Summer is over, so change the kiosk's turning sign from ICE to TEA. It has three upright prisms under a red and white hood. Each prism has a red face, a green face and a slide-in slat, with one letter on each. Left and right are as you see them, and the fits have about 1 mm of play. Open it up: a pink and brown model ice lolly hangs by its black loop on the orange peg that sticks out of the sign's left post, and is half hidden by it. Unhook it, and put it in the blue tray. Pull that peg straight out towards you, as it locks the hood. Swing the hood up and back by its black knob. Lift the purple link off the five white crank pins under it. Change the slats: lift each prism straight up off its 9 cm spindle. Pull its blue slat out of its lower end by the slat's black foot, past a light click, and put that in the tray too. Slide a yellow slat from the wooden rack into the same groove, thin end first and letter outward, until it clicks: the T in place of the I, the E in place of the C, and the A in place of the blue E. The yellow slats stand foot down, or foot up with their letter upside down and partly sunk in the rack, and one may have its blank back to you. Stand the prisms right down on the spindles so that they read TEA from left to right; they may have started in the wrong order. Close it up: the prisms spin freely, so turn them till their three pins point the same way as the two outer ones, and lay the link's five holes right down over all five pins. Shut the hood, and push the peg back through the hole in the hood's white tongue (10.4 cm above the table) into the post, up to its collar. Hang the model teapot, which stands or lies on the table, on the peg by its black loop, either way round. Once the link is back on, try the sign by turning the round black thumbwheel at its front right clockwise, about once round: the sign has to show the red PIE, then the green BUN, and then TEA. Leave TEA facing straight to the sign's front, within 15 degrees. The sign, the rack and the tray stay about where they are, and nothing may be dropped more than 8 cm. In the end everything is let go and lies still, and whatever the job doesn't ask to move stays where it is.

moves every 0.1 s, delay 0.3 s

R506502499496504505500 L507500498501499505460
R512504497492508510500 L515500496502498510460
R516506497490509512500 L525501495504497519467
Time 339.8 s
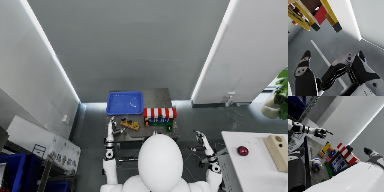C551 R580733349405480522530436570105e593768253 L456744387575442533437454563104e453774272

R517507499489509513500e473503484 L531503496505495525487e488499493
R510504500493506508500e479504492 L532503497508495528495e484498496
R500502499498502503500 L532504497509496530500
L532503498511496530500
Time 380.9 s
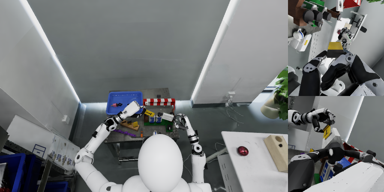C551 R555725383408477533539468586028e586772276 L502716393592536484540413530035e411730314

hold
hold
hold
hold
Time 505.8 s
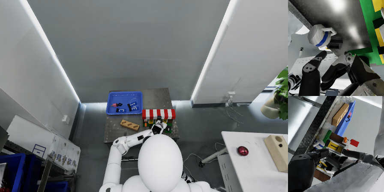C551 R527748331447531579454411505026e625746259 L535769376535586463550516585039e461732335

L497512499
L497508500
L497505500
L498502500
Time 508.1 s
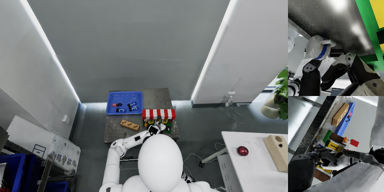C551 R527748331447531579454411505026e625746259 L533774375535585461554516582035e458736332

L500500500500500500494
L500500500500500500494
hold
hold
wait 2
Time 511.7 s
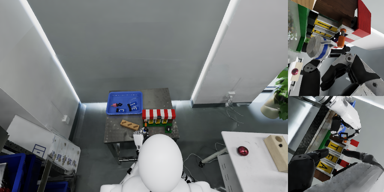C551 R527748331447531579454411505026e625746259 L504753376573476564457411516032e457774273

L499497501
L499498501
hold
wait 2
L501497501501498498500
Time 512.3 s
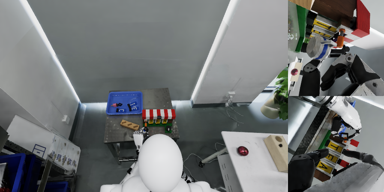C551 R527748331447531579454411505026e625746259 L504753376573475564457411515032e458774273

L502494502502496496500
L502495507501497497500
L501498512
L499499514
L500499514
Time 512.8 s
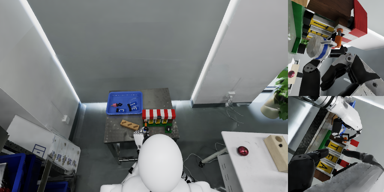C551 R527748331447531579454411505026e625746259 L504751377570472565454412512032e460774274

L500500517500501498500
L501500520500503496500
L500499517500503496500
L499499513500502496500
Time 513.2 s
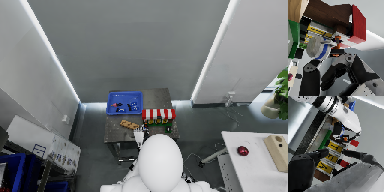C551 R527748331447531579454411505026e625746259 L504751382570471566453413512032e462774278

L499502507499502496500
L500503503499502495500
L500504501499502495500
L499504501500501495500
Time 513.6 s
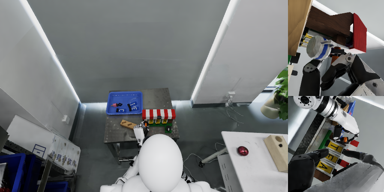C551 R527748331447531579454411505027e625746259 L504751389570467563448416515032e463773283

L499503500
hold
hold
hold
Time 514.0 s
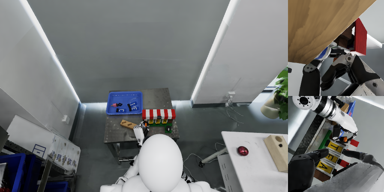C551 R527748331447531579454411505027e625746259 L504753389569463562443420516032e465772284

L500500500500501500523
L500500500500500500523
L501500499500500500512
L503499498500500500505
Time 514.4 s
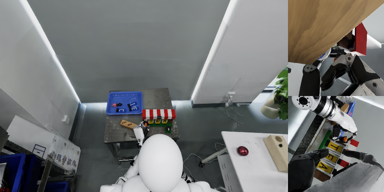C551 R527748331447531579454411505027e625746259 L504753389569463562442420516034e465772284

L503499487
L502499476
L497499465
L493496460
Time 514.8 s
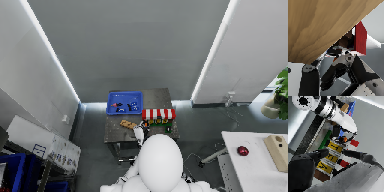C551 R527748331447531579454411505027e625746259 L504752388569462562442420516043e465773283

L491495460
L491495462
L495498477
L500502492e500500488
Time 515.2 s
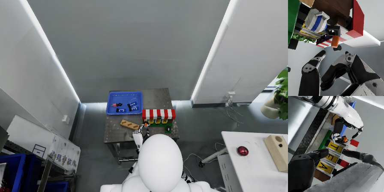C551 R527748331447531579454411505027e625746259 L503750375569462562442420515043e461774272

L501501499e503500495
hold
hold
hold
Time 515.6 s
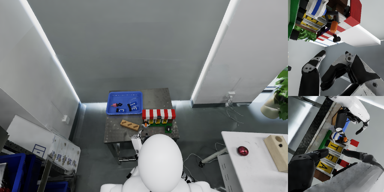C551 R527748331447531579454411505027e625746259 L501748367569462562442420516043e458775264

hold
hold
hold
hold
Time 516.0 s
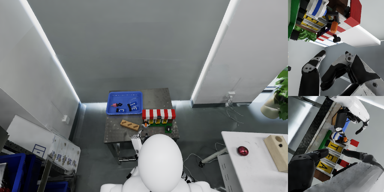C551 R527748331447531579454411505027e625746259 L501749367569463562442420516043e459775263

hold
hold
hold
hold
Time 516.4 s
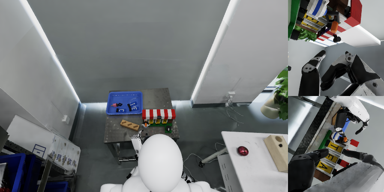C551 R527748331447531579454411505027e625746259 L501749367569463562442420516043e459774263

hold
hold
hold
hold
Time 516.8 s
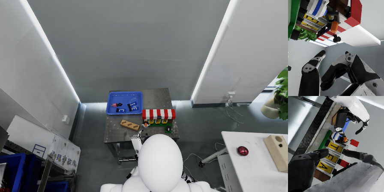C551 R527748331447531579454411505027e625746259 L501749367569463562442420516043e459774263

done
